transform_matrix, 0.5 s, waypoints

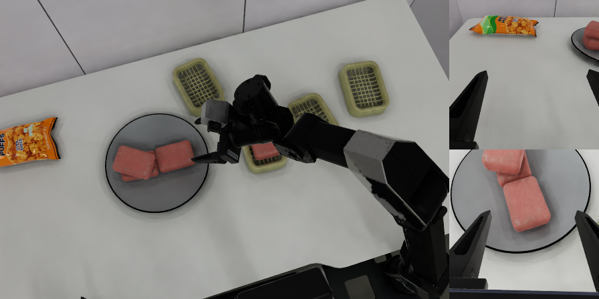R 368 25 103, 26 80 -54, 94 -35 -7, 79. L 125 347 116, 100 2 -3, 2 -100 3, 96. Camera 75 59 905, 31 -9 -95, -28 -96 0
right matrix: 0.239 0.936 0.258 0.368 0.486 -0.346 0.803 0.025 0.840 -0.066 -0.538 0.103; gripper: 0.079
left matrix: 0.028 0.021 0.999 0.125 0.027 -0.999 0.020 0.347 0.999 0.027 -0.028 0.116; gripper: 0.096

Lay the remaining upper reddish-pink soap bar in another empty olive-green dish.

right matrix: 0.317 0.861 0.398 0.371 0.353 -0.497 0.793 0.145 0.880 -0.111 -0.462 0.090; gripper: 0.078
